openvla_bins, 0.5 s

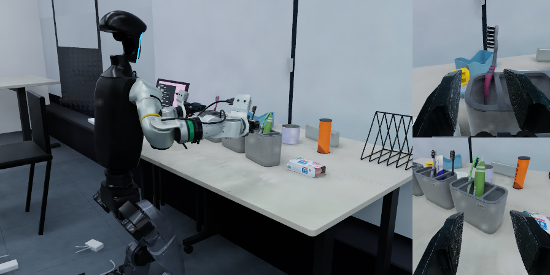R 137 -41 1183, 44 -9 89, 89 13 -43, 45. L -21 -141 1676, 84 -27 47, 54 26 -80, 39. Camera 450, -1 -96 -27

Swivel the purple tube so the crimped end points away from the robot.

128 128 128 128 128 128 141 105 131 130 90 112 181 145
